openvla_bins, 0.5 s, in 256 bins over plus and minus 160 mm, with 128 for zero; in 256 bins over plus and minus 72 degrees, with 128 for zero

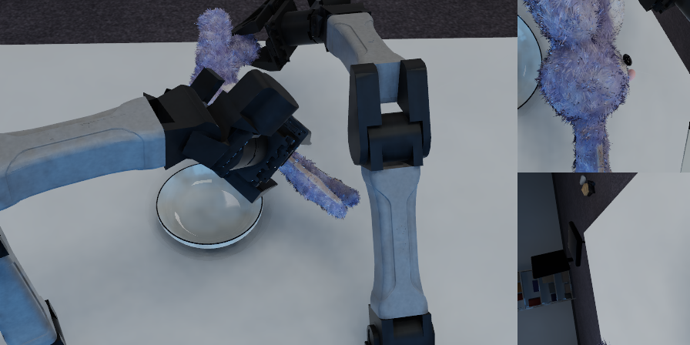R -41 -217 1160, -83 -4 55, 35 73 58, 48. L 43 -14 942, 28 -7 96, 61 -75 -24, 74. Camera 913, 0 -67 -74

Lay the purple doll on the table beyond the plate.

128 127 128 128 128 128 19 132 126 138 132 129 126 255
